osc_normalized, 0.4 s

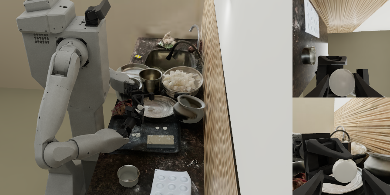R 320 -50 193, 33 92 21, 94 -34 2, 55. L 328 -32 199, 35 -94 4, -2 4 100, 35. Camera 503 -1543 1299, -8 82 -56, 100 9 0

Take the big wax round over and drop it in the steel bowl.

[0.009, -0.006, -0.012, 0.003, 0.020, -0.014, 0.53, -0.004, -0.002, 0.001, -0.001, 0.000, -0.005, 0.54]
